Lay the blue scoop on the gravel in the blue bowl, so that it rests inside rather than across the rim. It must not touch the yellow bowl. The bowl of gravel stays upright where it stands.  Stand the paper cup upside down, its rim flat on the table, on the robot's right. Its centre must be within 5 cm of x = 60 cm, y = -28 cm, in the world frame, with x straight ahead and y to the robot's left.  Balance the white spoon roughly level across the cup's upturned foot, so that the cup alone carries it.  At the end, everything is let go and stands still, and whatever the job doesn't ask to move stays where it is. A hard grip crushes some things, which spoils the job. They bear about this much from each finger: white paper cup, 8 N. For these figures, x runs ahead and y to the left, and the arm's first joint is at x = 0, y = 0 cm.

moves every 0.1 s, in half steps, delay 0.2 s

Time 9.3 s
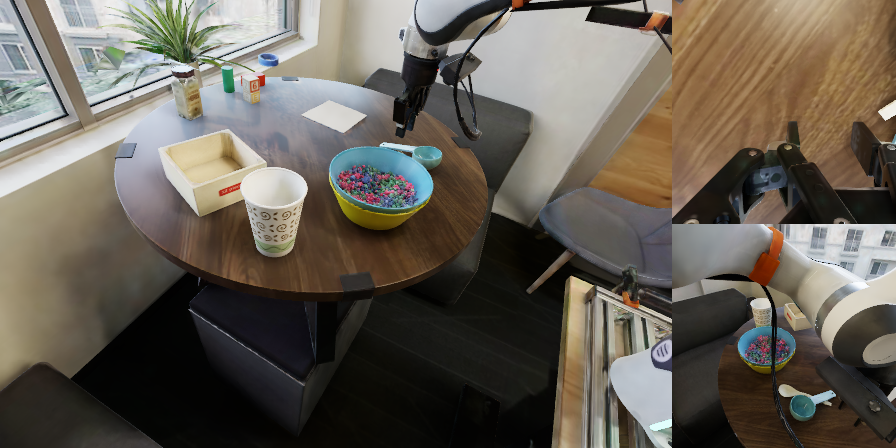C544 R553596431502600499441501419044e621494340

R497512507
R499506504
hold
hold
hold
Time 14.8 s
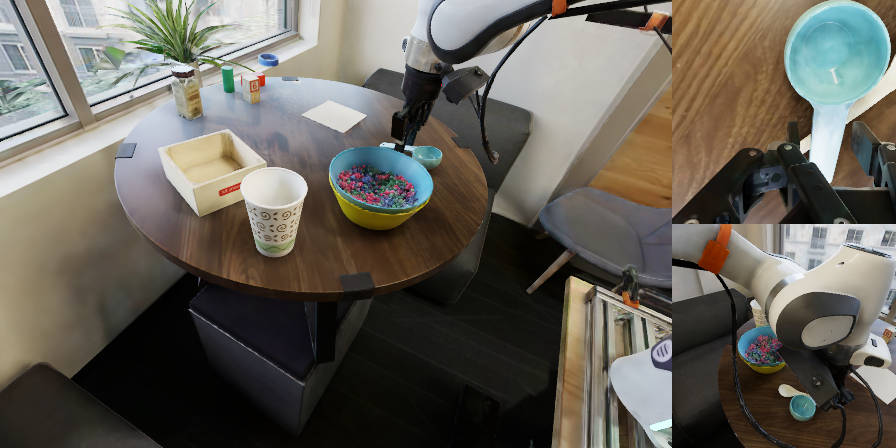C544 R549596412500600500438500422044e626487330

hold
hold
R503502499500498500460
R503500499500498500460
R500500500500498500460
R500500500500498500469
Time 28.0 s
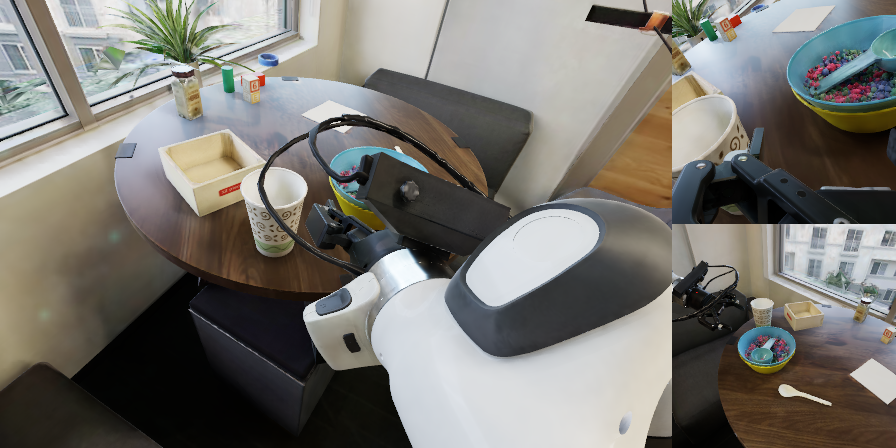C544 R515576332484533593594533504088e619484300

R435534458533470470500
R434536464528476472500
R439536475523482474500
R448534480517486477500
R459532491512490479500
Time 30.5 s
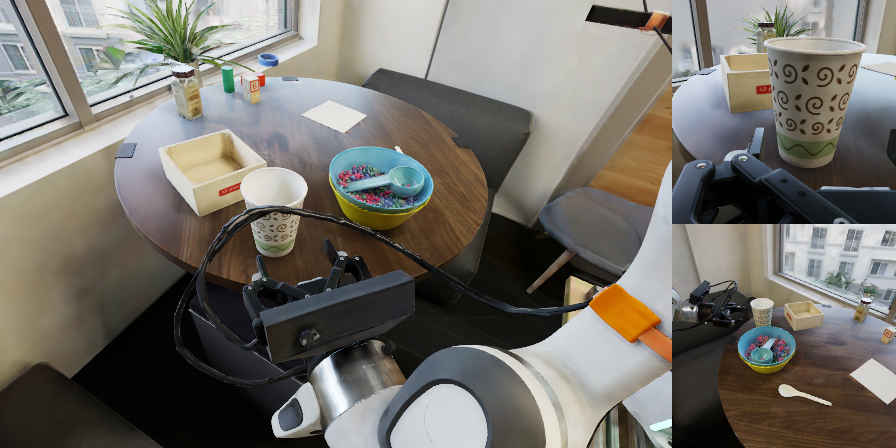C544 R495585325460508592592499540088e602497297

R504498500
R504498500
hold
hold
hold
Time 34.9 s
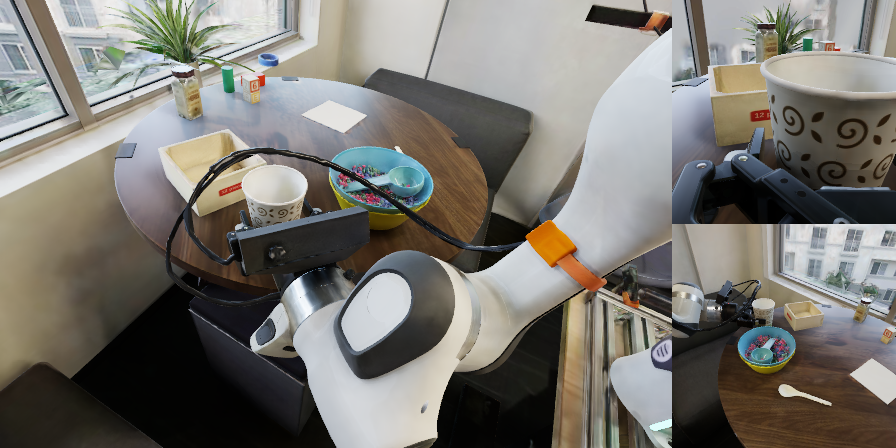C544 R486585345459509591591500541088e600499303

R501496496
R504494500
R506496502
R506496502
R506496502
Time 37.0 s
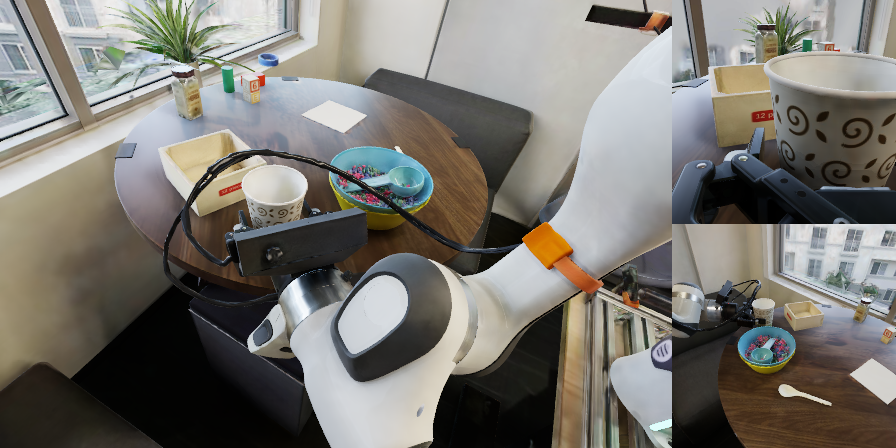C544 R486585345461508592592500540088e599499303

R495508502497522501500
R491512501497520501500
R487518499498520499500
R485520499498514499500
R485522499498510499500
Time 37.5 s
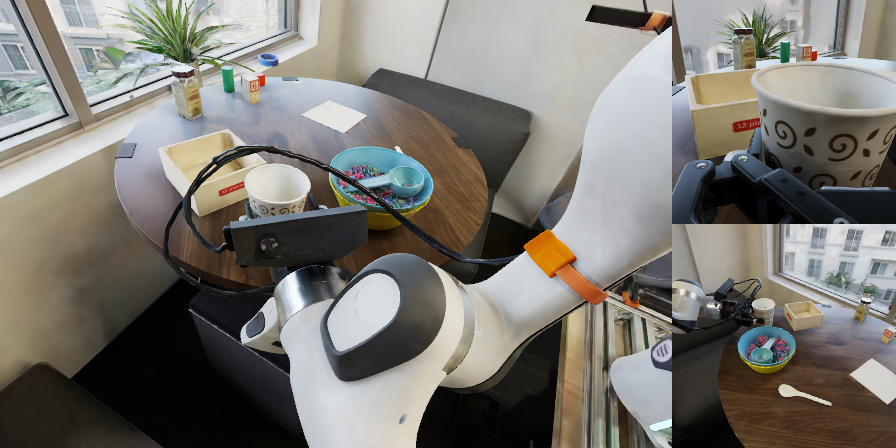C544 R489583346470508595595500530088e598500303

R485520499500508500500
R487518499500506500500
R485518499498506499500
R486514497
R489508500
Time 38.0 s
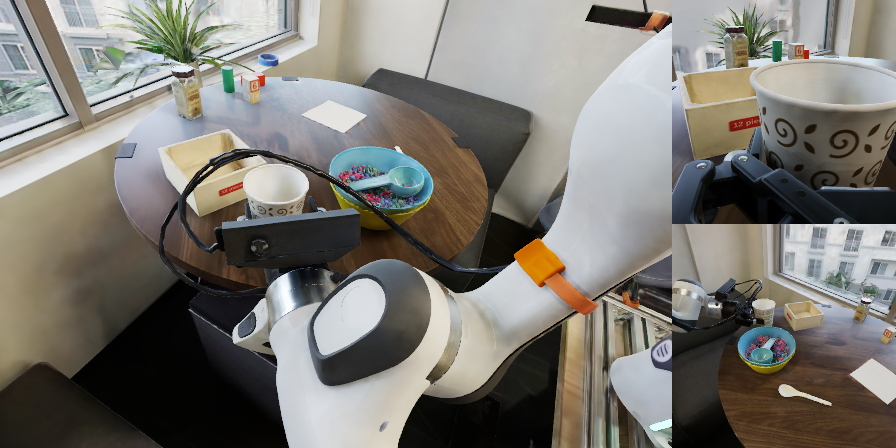C544 R488584346473508596596499527088e596502302

R493502502
hold
hold
R502496501
R503496499
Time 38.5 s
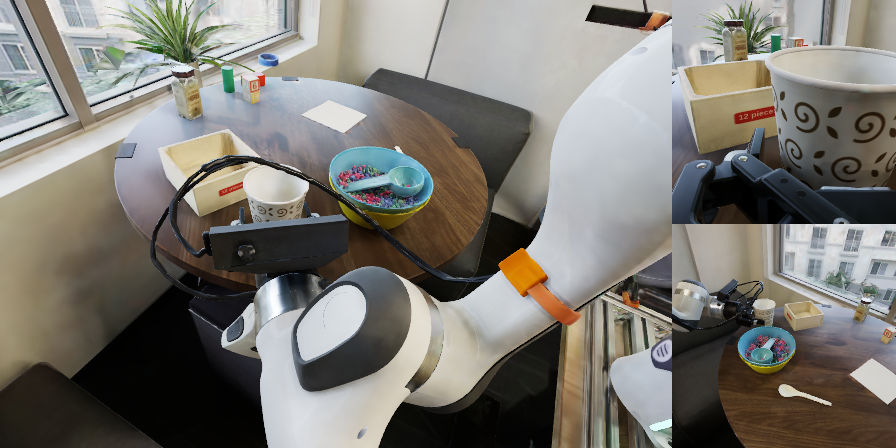C544 R487586346475509596597500525088e594504302

hold
hold
hold
R504498501
R504498501
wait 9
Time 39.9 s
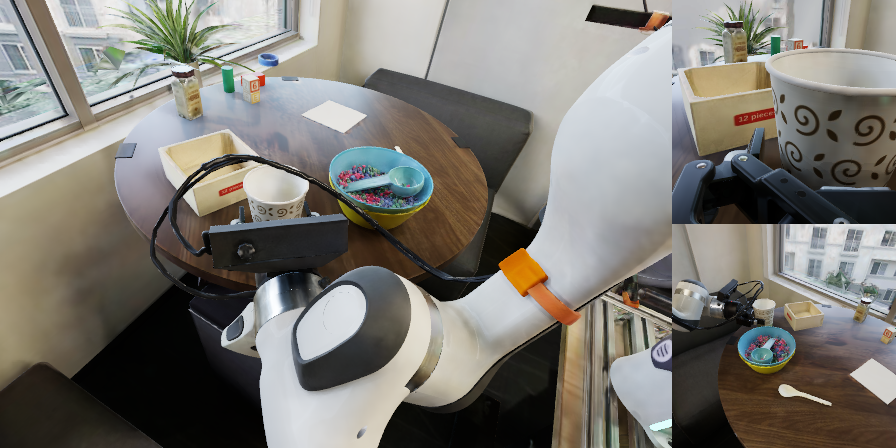C544 R487585346475509596597500525088e594504302

hold
hold
hold
hold
R498502499499500502487
R498502499499500502487
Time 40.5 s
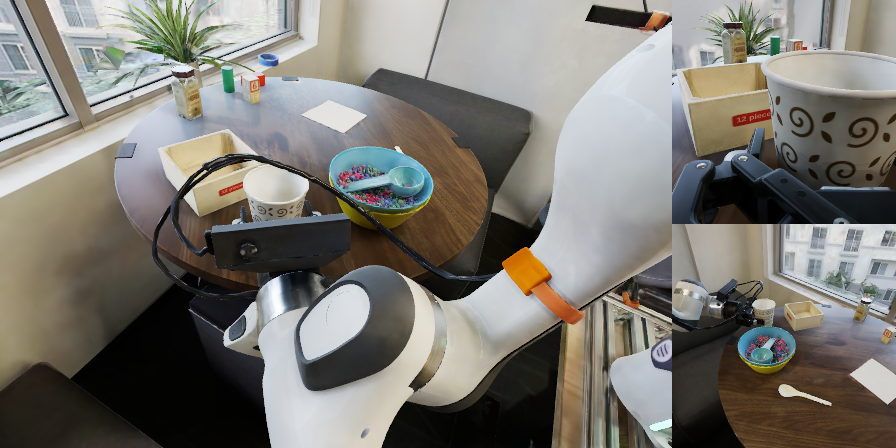C544 R487585346475509596597499525088e595504302

R498502499499500502490
hold
hold
hold
hold
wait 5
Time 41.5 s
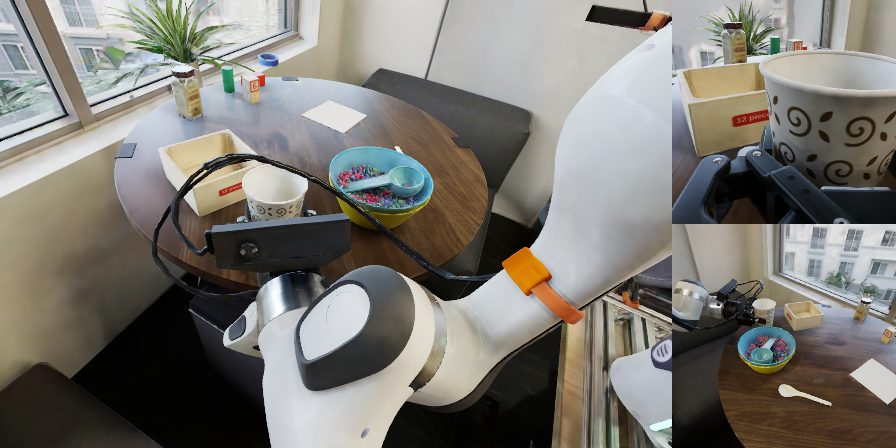C544 R487585346475509596597500525076e595504302

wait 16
R497492501
R497480501
R497452501
R501424503
R506406502
R507398503
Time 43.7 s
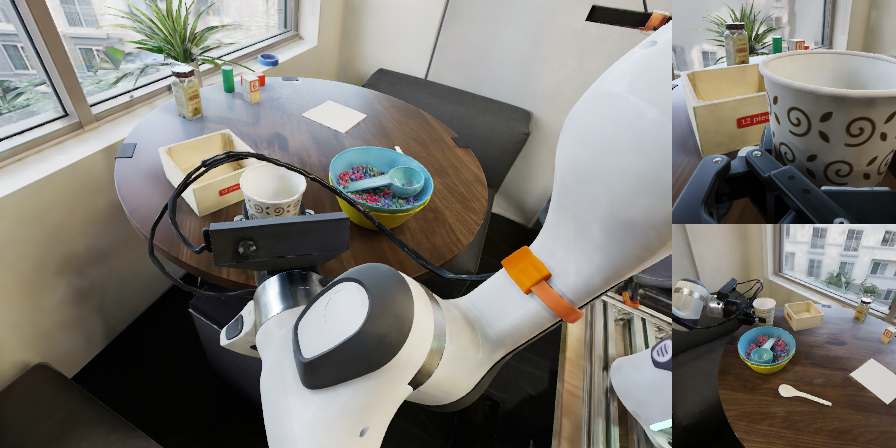C544 R486584346475509596597501525076e595503302

R512422502502500494500
R514448503503500493500
R516472502503500493500
R518484503503500493500
R518486503503500493500
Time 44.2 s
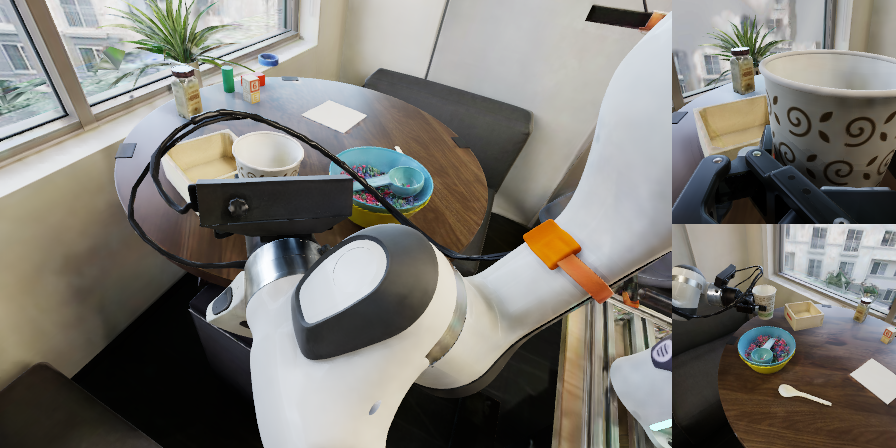C544 R485572346474509596597504525076e599499302

R518486505503502493500
R516484504503502493500
R514484503
R511488504
R507492503
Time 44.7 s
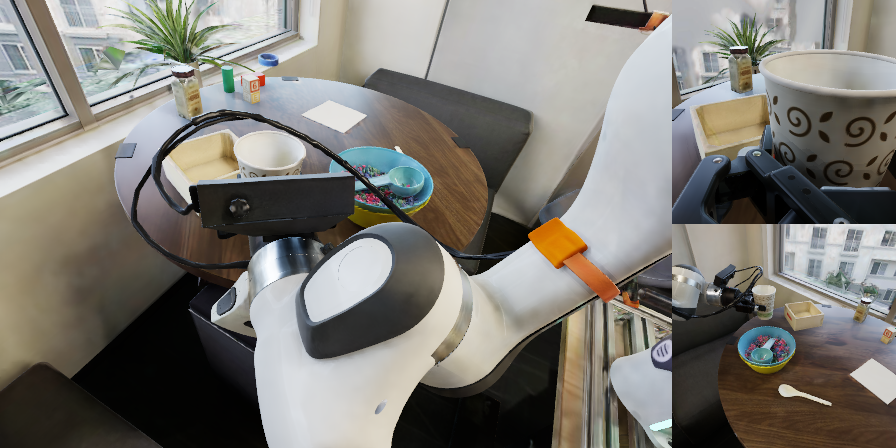C544 R486572345474509596597501526076e600498302

R505498504
hold
hold
hold
R496502499
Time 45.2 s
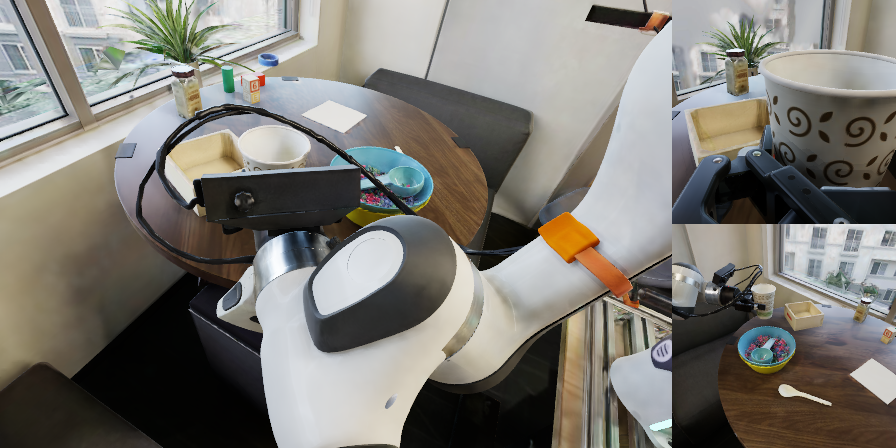C544 R487570346475509596597499525076e601497302

R496502499
R496502499
R496502500
R496504500
R496504500
R496504500
R496504500
R496502500
R496502500
R496500500
R496500500
hold
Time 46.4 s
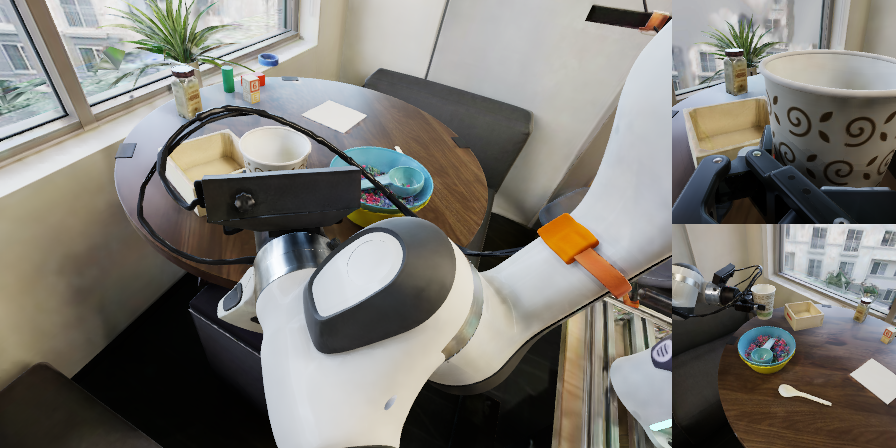C544 R487570346475509597597499525076e601497302

hold
hold
hold
hold
R503484499492494505500
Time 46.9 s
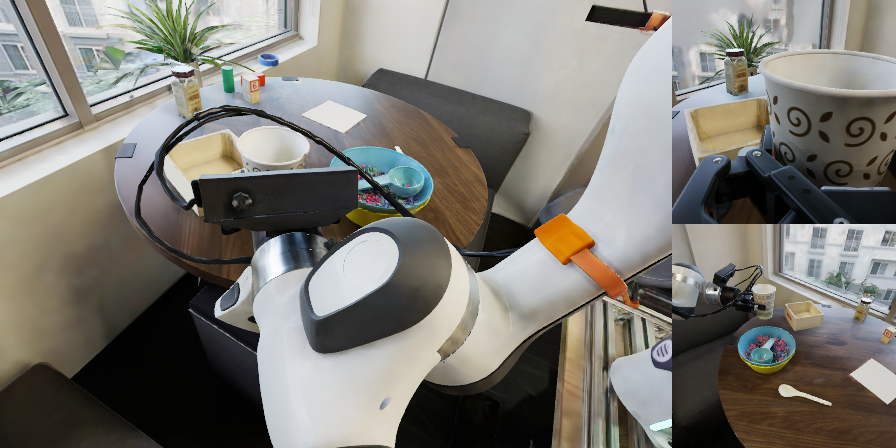C544 R487570346475509597597500525076e601497302

R504470500483490511500
R513450501472484517500
R525432503462478522500
R544424504455476523500
R561422502450474524500
R570426501448474523500
R575434499449474521500
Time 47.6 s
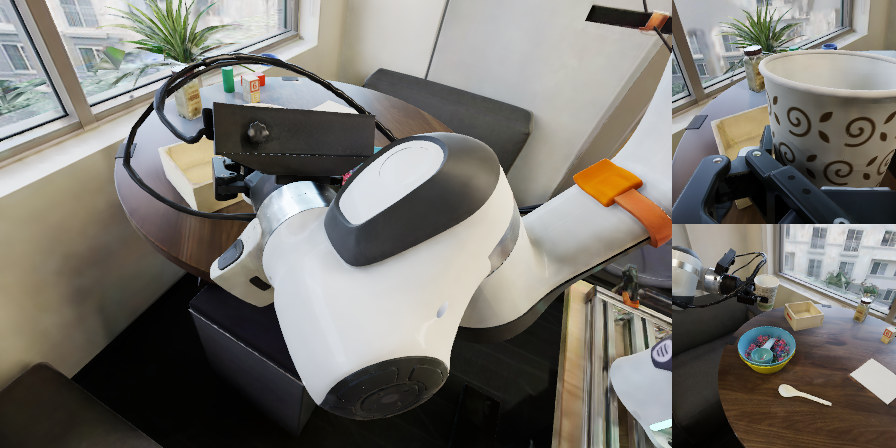C544 R484562347466522591594515532076e611490304

R575440499450474519500
R575446499449476517500
R573448500447476514500
R570448501447476510500
R566446500448476508500
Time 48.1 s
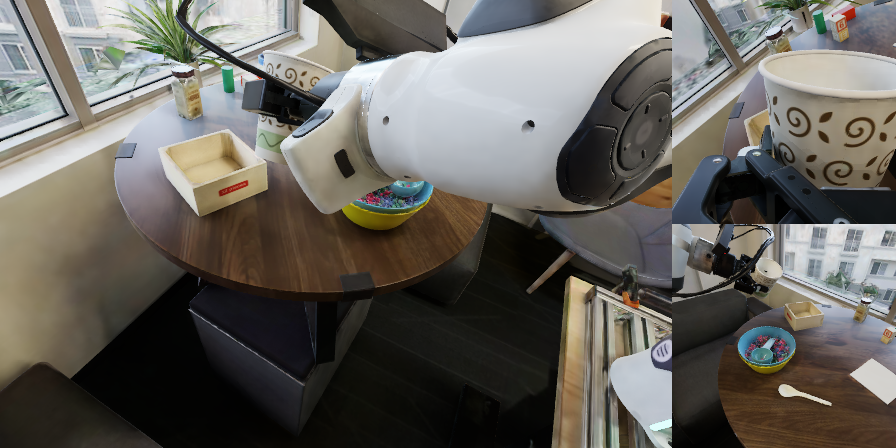C544 R491549348449543575585538537076e633479305

R562446500448476508500
R558446499448478506500
R555448497447478505500
R551448496447478504500
R546448492447478504500
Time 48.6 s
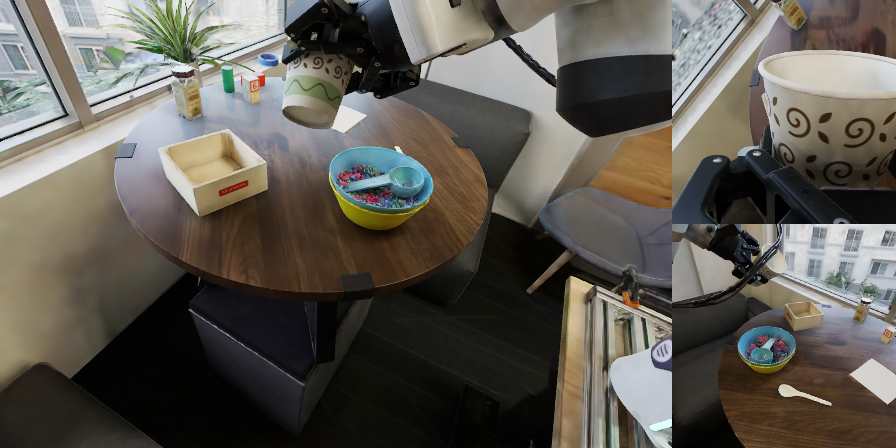C544 R497538351439562550579553530076e648476305

R544446491448478502500
R545448494449480500500
R542446497448482497500
R537440499446482496500
R533438502445484494500
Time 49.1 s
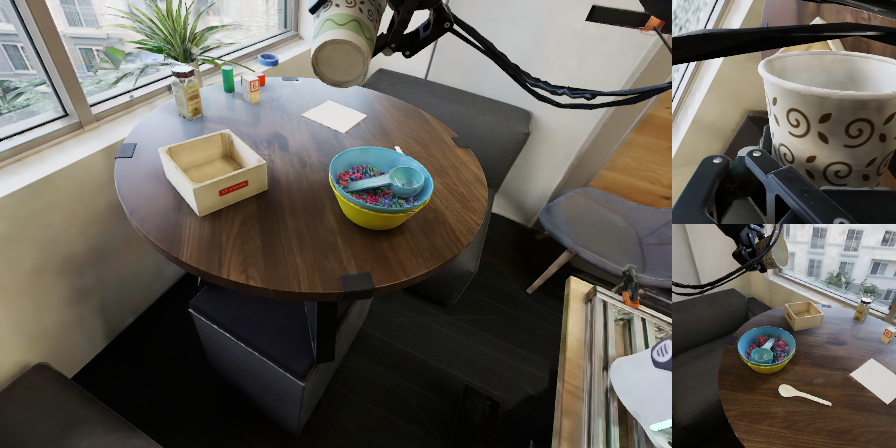C544 R503528353435574521576562518076e657475308

R528436504445484494500
R525434507445486494500
R521434512445486494500
R516434519447488493500
R512434526448490491500
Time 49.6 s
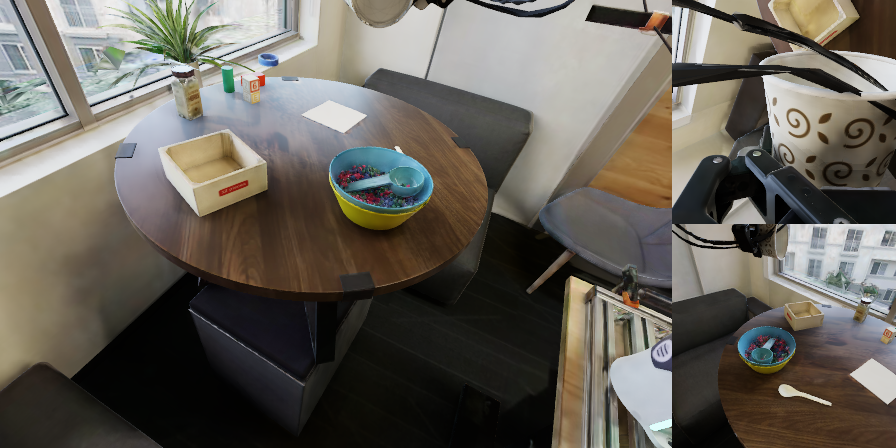C544 R510517353438578488578562502076e659476313

R508432531448492491500
R506428534450494492500
R508424541450496492500
R510420547452496492500
R517414558453500495500
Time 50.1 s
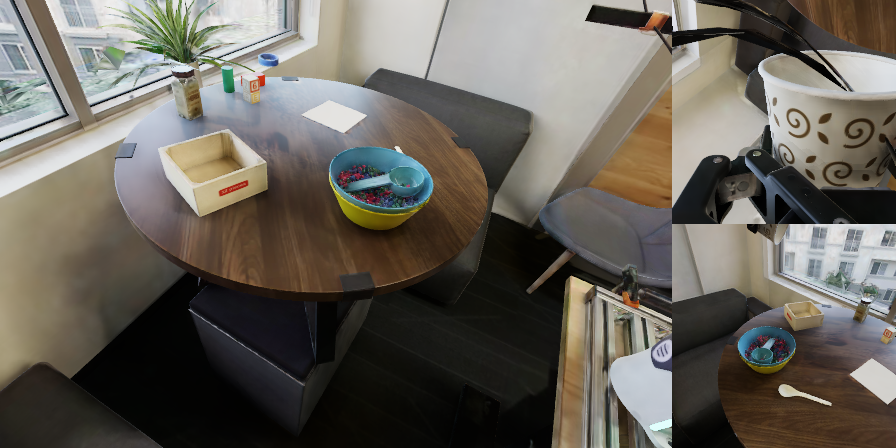C544 R515503355444570456581556485076e649477316

R521408568453502495500
R529402575453506499500
R536398580454508504500
R534414575460508508500
R533430566467508509500
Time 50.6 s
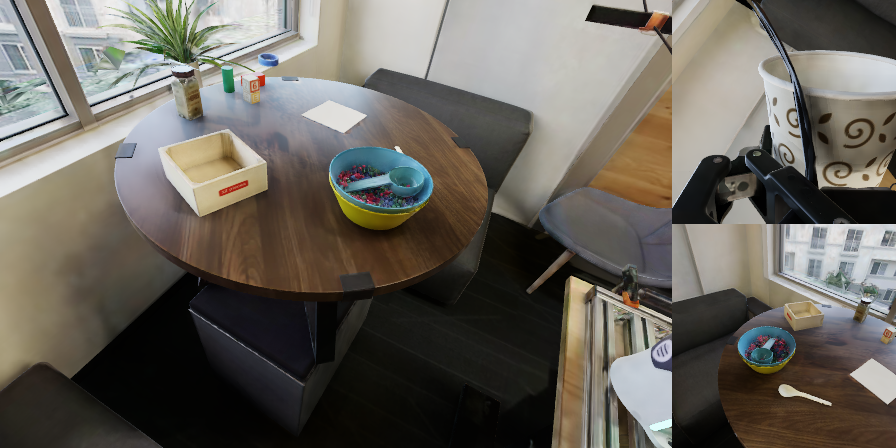C544 R520484361445549432581550470076e633481320

R522458549479508505500
R513476533489506500500
R505486521494506498500
R504488517497506497500
R504490519497506497500
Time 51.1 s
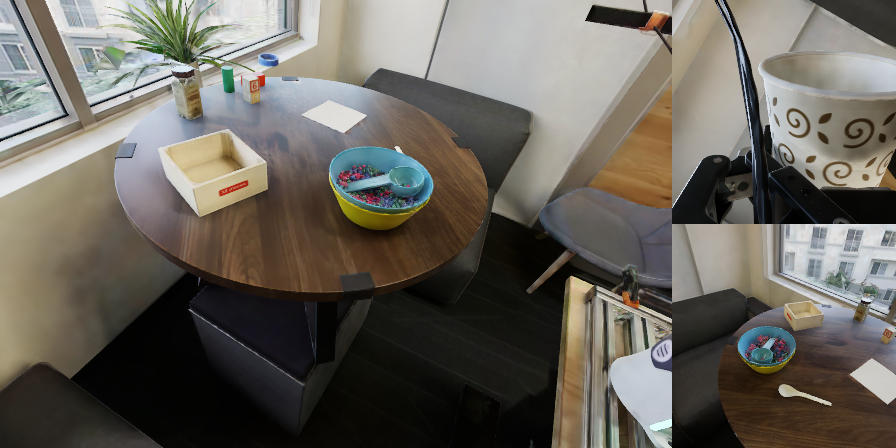C544 R524475368442534426578549461076e629484326

R507490522497508497500
R507492520496506499500
R507494515
R503498508
hold
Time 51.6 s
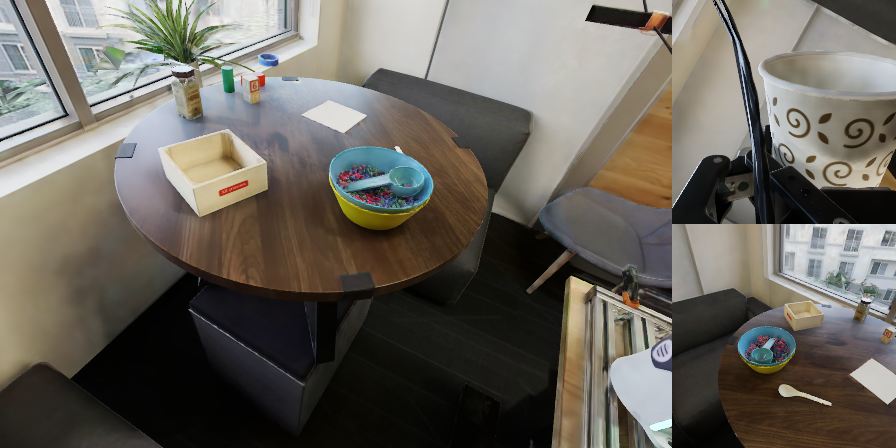C544 R524474369441534427578547459076e629484327

hold
R494512500498500499500e494502498
R480536503489500496500e483506500
R459578508474502490500e466514500
R437626513458506486500e444524496
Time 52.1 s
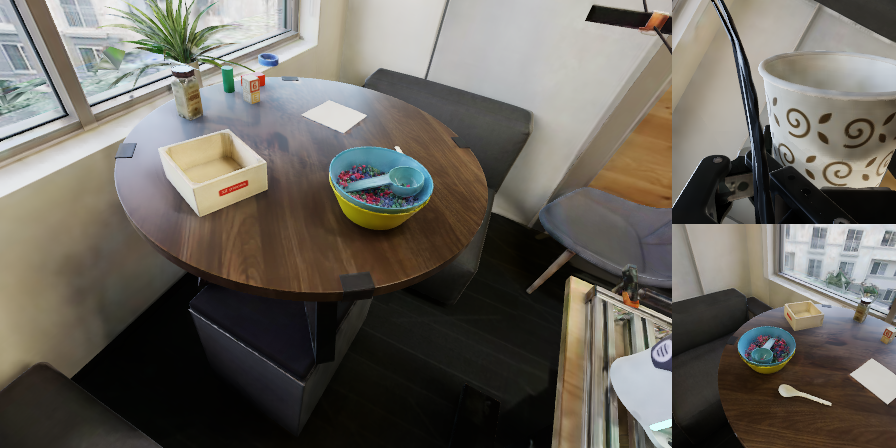C544 R524474370440533427578547458076e627485327

R423676518442512482500e425534489
R419712523433518479500e410542479
R427736528429528477500e399552468
R446744535431538478500e396558454
R475740544438548478500e396564437
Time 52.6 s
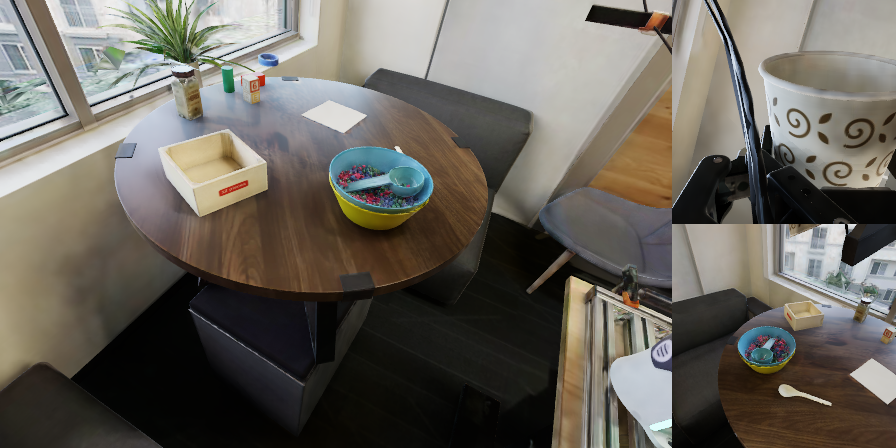C544 R512499375439519423579524443076e616491327

R505722549445554481500e401566424
R536694557457560484500e407570411
R563658560470564489500e418570400
R585618558486564492500e427570393
R599578550497560497500e441568390
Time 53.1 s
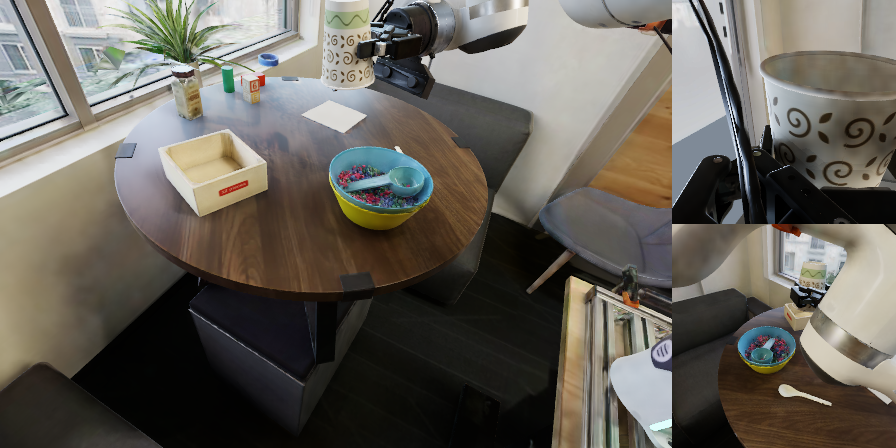C544 R506541385420503440559490420076e596505318

R603544539504554500500e453564392
R599518527509548504500e464556403
R586506516509538504500e474546415
R568506507507528503500e484532436
R549510500502518501500e493518457
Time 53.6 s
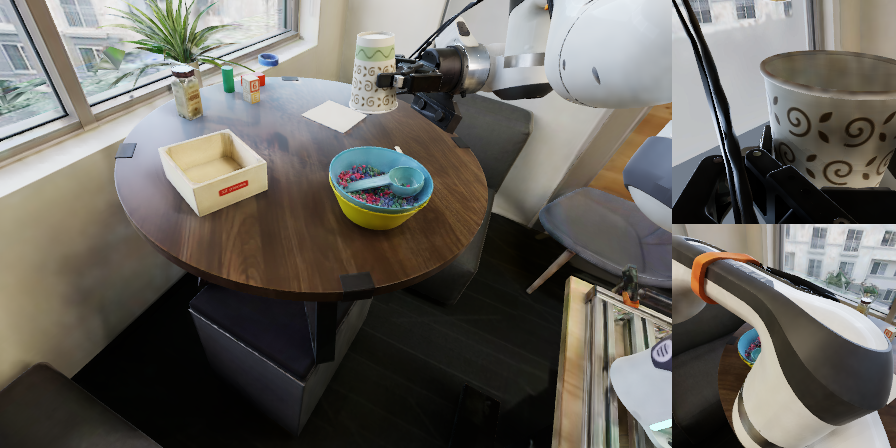C544 R520551396405502469531490405076e585517304

R537514499498512499500
R529514498496510499500
R526512499496510500500
R526510499496508500500
R526510499496508500500
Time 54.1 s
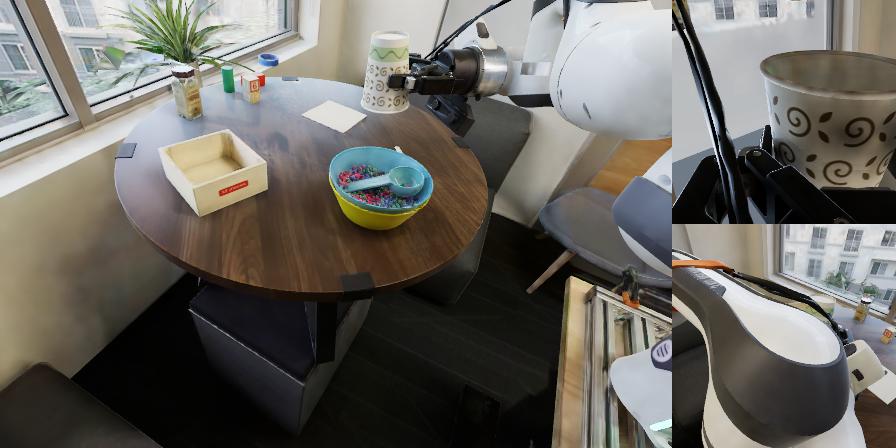C544 R524551396403503475525494403076e583522298

R522510500496508500500
R515506499496506500500
R506502500
hold
R497496503
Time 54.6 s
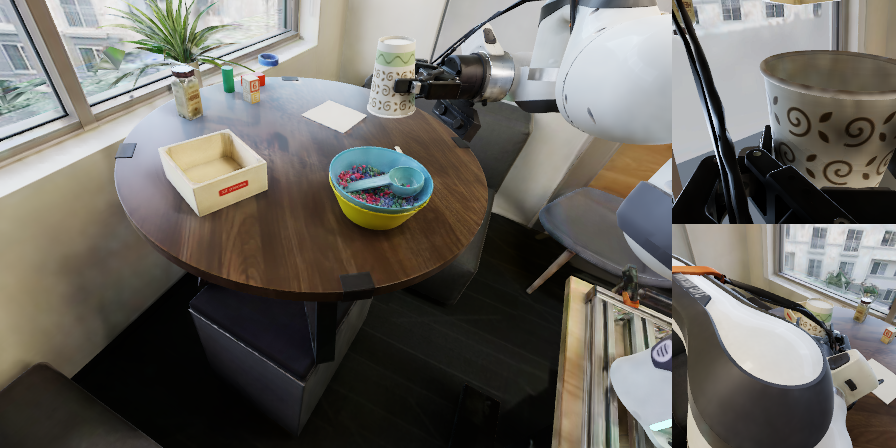C544 R527553396402503478522492403076e583522297

R496494505
R496496505
R496494505
R497496503
R497496503
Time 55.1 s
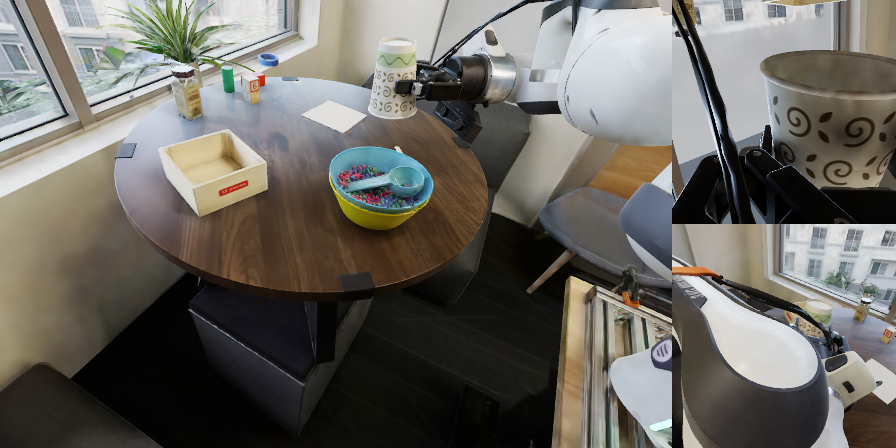C544 R527553396402503479521492403076e583522296

hold
hold
hold
R497504501
R498506499
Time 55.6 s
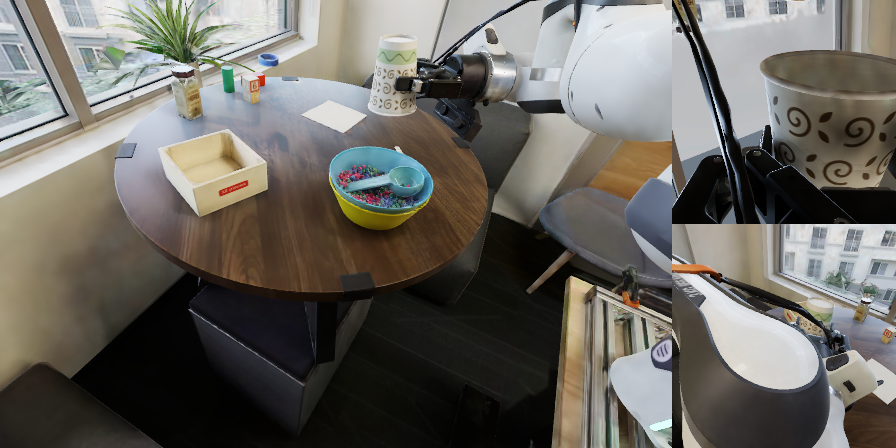C544 R527552396402502479520492402076e584521296

R500506500
R500506500
R502504501
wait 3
R513512505500508494500
R526520510501518487500
R546536513499528480500
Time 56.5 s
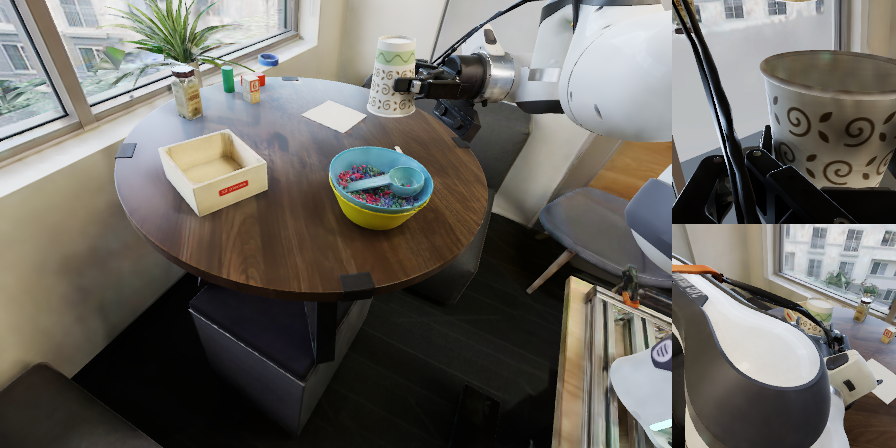C544 R527552396402502479520491402076e584521295

R565548510497536475500e509502424
R558540501497530480500e509504431
R565542499499530480500
R571544504499530480500
R572544508499530480500
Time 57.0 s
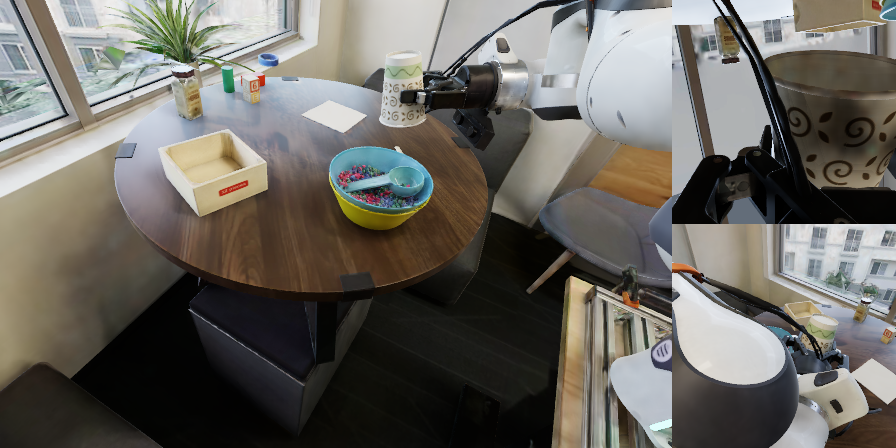C544 R534560400401513495504488401076e585520290

R579544513498530482500
R582544516499528485500
R587546520501528485500
R565530514502522488500
R565528520503518497500
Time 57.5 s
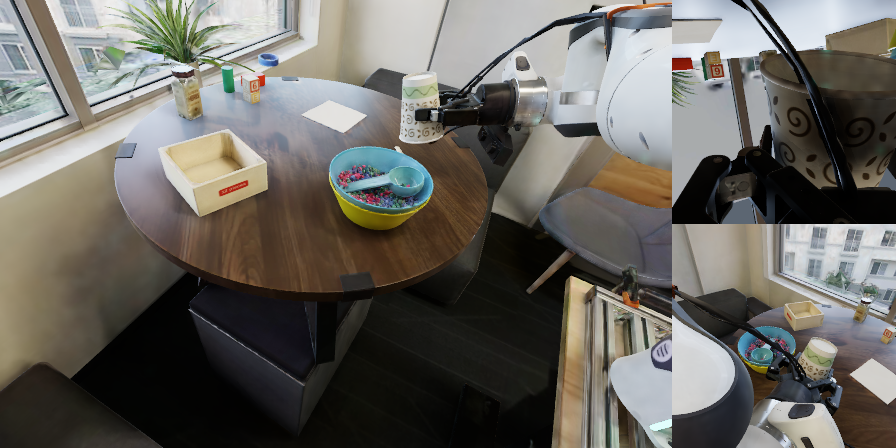C544 R546569404403522511485486402076e586521284

R565526525503514503500e493504523
R576532537505514508500e493492551
R564520535507512509500
R563510543510502525500
R561500547513494539500
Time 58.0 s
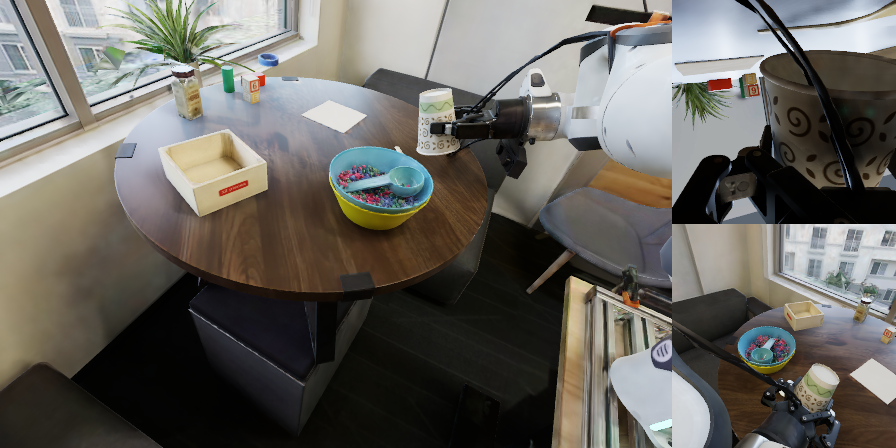C544 R557577409406526521475485404076e585522288

R552494543514494537500
R547488556514490542500e526466675
R537478561517484545500e541478685
R521476570521476546500
R516480583523470545500
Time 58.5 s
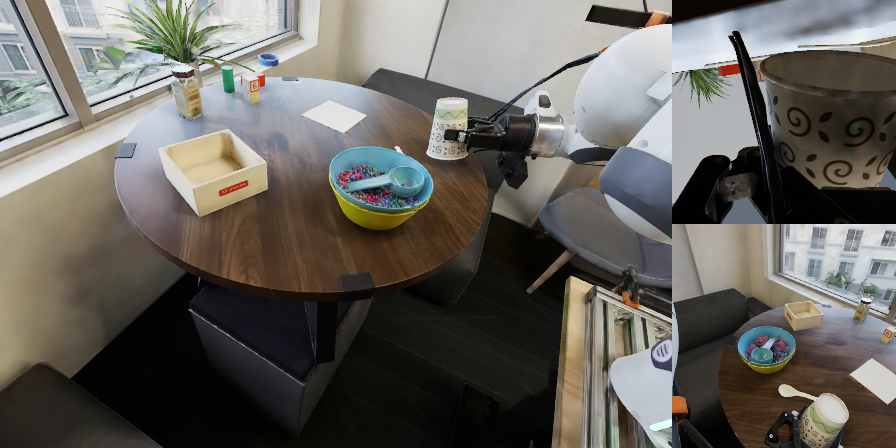C544 R567582416402510518480483403076e585520310

R506490586523472530500
R496504578522476515500e536550625
R488518560519480501500e524550584
R481530538517480496500
R485534522514484492500
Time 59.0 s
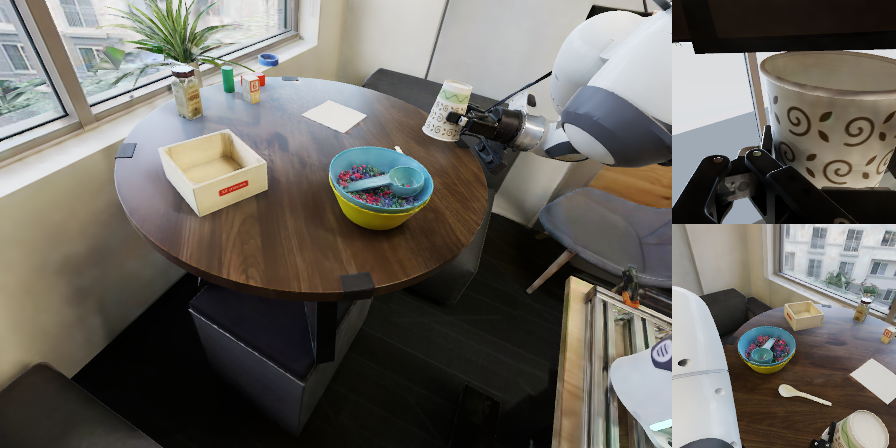C544 R569577431401486505497491400076e593522340

R494542517510486491500
R501546513508490490500
R506548513508492490500
R509546510506492489500
R509548505505494491500
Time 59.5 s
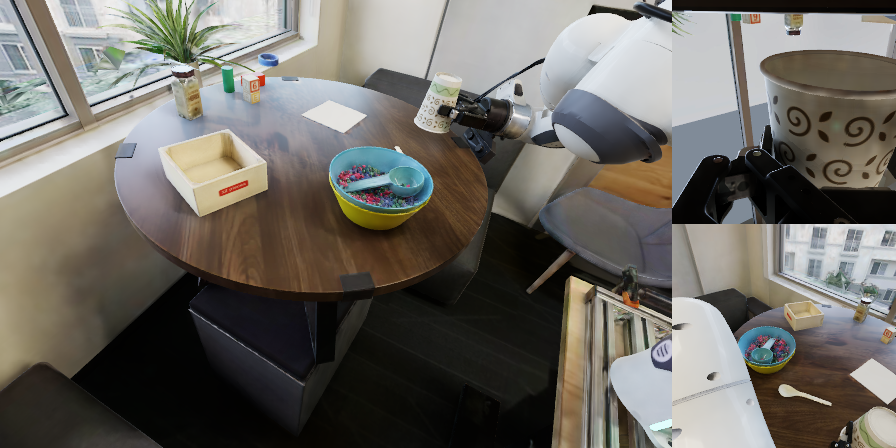C544 R565577437401487497503497400076e595526346

R511548500503494493500
R510550495502496494500e500530517
R511548493502496494500e500526517
R511544493501496496500
R510536495
